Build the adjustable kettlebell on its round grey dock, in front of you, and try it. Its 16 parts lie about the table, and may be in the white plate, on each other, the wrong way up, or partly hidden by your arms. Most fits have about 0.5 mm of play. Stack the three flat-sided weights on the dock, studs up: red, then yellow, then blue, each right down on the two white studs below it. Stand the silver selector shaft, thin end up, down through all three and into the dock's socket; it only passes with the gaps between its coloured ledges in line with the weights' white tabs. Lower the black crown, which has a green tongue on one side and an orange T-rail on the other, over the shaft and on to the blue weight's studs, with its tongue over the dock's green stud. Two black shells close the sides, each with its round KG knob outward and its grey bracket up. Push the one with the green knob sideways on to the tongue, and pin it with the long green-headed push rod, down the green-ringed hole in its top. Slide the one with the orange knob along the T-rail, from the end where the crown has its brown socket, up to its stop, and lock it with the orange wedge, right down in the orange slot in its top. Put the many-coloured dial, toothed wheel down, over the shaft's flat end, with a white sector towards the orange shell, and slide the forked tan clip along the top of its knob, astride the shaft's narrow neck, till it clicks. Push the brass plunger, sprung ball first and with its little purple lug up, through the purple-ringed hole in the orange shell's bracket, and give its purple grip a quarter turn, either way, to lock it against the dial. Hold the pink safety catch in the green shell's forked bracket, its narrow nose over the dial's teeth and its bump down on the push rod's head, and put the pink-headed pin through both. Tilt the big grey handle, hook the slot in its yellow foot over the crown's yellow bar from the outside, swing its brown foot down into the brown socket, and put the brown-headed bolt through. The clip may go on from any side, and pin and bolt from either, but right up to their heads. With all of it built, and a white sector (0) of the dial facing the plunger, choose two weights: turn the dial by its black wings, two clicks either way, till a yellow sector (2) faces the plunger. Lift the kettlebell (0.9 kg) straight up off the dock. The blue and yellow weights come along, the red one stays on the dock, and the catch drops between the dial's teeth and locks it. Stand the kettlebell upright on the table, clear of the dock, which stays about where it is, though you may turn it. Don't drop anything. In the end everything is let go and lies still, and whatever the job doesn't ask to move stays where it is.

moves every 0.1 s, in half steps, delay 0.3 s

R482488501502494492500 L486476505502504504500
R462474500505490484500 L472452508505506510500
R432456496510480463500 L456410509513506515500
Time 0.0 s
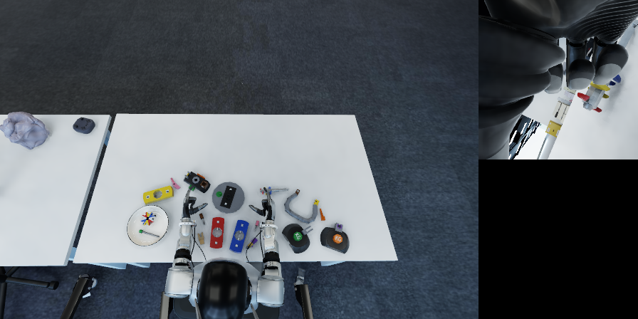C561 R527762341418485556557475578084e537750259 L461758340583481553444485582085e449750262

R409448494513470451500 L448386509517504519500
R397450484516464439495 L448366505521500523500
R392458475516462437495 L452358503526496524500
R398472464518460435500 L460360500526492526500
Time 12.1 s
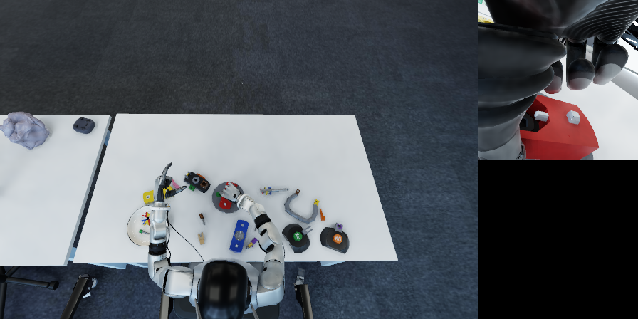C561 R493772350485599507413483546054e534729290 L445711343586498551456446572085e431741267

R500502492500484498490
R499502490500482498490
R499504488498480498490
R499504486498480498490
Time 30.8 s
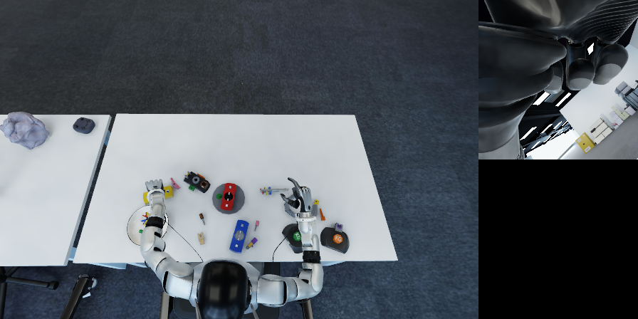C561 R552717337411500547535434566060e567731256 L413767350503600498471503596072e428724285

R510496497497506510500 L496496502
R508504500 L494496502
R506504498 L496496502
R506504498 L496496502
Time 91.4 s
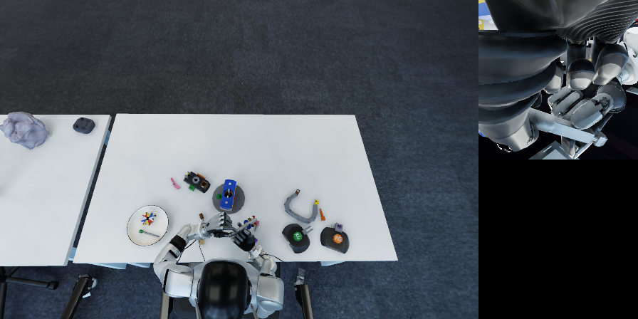C561 R507741304510412546431527567023e527751239 L499735298589514458529409531011e436742273

R495516480
R495512484
R497512484
R497512484
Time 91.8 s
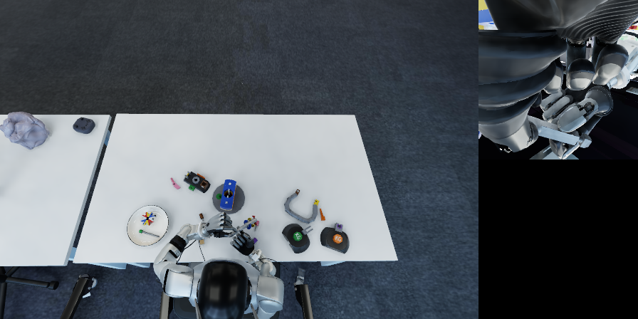C561 R507744300510412546431527567024e527750236 L499735298589514458529409531011e436742273

R497512486
R497510486
R497510486
R499506490
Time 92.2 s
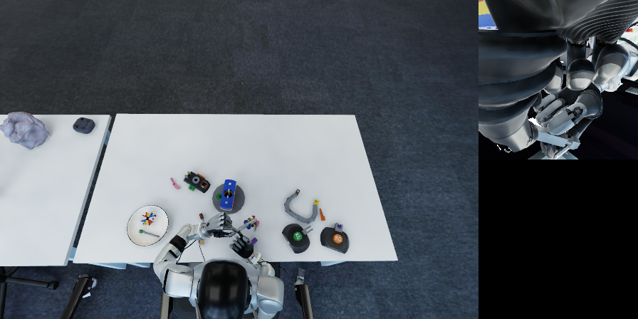C561 R506746298510412546431527567024e527749235 L499735298589514458529409531011e436741273

R500504496
hold
hold
hold
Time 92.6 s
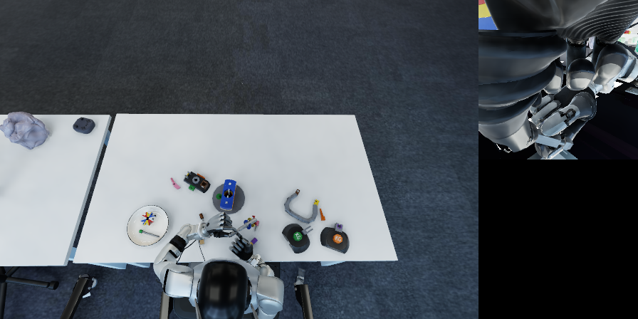C561 R506747296510411545431526567024e527749234 L499735298589514458529409531011e436741273

hold
R500486502500500496500
R498472506500500492500
R504476506501502476500
R508488505502502462500
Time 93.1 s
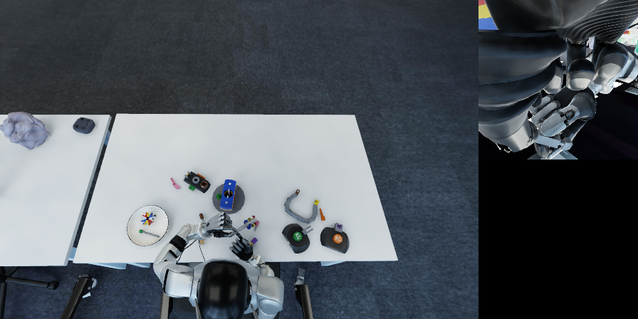C561 R506747296510411546431527567024e527749233 L499735298590514458529409531011e436741273

R512502503503504448500
R516508505504506440500
R522516507508510429500
R529520508511514423500
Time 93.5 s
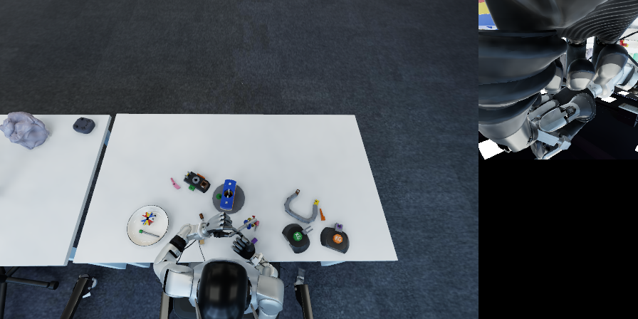C561 R506744297495411545435537567024e529749232 L499735298590514458529409531011e436741273

R537524514515518421500
R541524518519520423500
R552526525523522422500
R562524530525524424500
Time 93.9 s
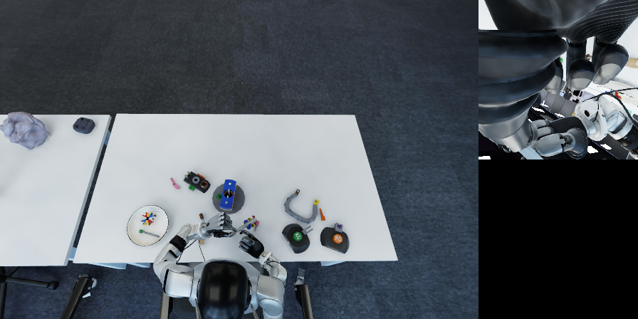C561 R510748298461418542459557571024e535747231 L499735298590514458529409531011e436741273

R579520545532528426500
R590516555536528428500
R607500572538532430500
R619486581540532433500
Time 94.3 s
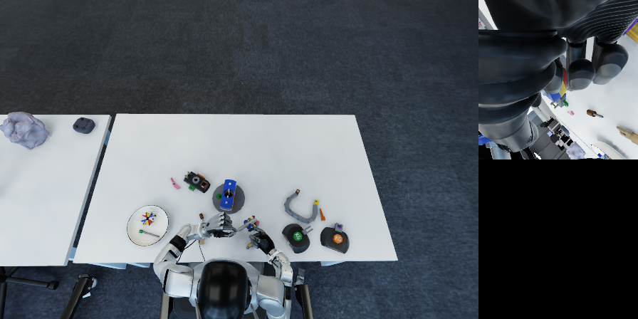C561 R518752302432438539494558581024e541746231 L499735298590514458529409531011e436741273

R620456587540534441500
R616438587541534447500
R601410580543536451500
R591394575545536451500
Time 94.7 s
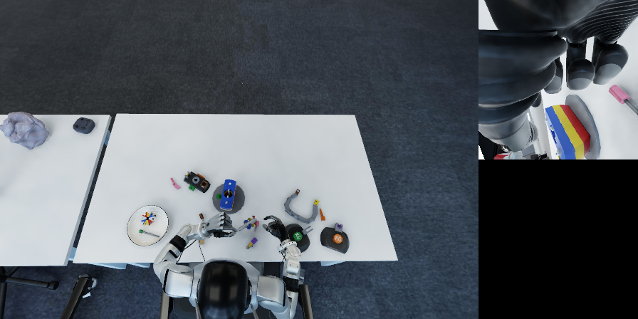C561 R535751314417459539526534590024e547746238 L499735298590514458529409531011e436741273

R570382560551538449500
R555378551555538449500
R536390534555536451500
R525402522553532455500
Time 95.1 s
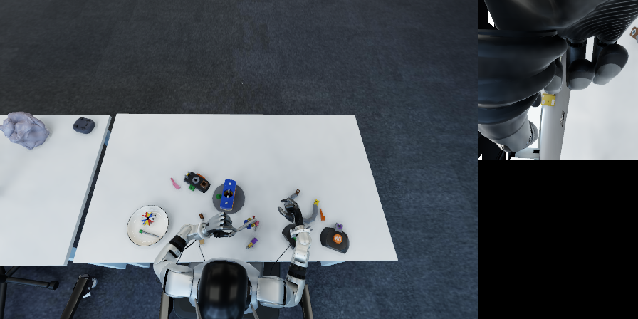C561 R549736329415473545547500589024e553745249 L499735298590514458529409531011e436741273

R517420513544524463500
R511430509536518470500
R510454505523512481500 L501494522503488510493
R510472501513508489500 L503486546507476518493
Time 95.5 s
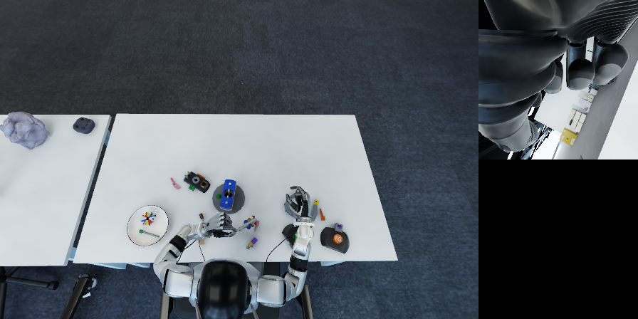C561 R554720335417481553556462573024e554744255 L499735298590514458529409531011e436741273

R512480499508506496500 L501470584501458524493
R512482499506504496500 L499462610498446528493
R510482499506504498500 L490460627482442527493
R510482499506504498500 L480462631469442524493
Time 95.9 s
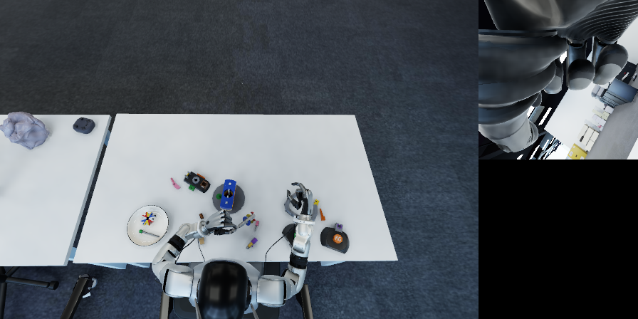C561 R554714336418483555555449566024e554743257 L500734303591523466534411531011e435740274

R510486499504504498500 L468470630451448519493
R508490500 L460476627439452518493
R504494500 L459486611429460514493
L458494597423464513493
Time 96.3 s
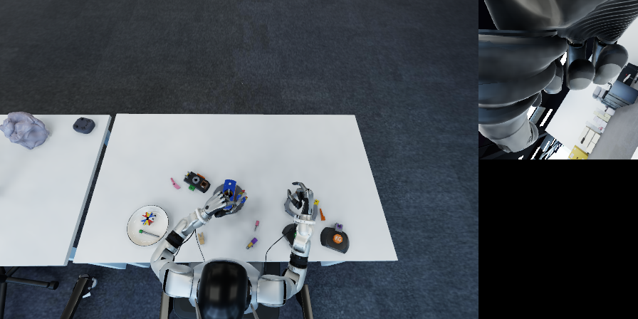C561 R555713336418483555555448565024e555743258 L499728323592538493536422551011e434738277

L466506572421472511493
L473514556419474511493
L488522533425478511493
L497522516433482512493
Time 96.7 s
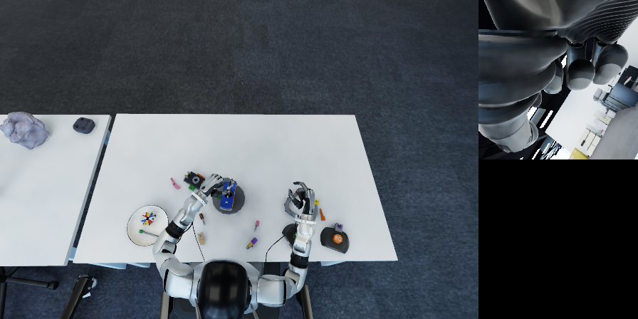C561 R556712336419483556555447564024e555743258 L493725342589546497528453584011e436733285

L502530504453488511493
L502534502470492508493
L502524500486496503493
L500508502
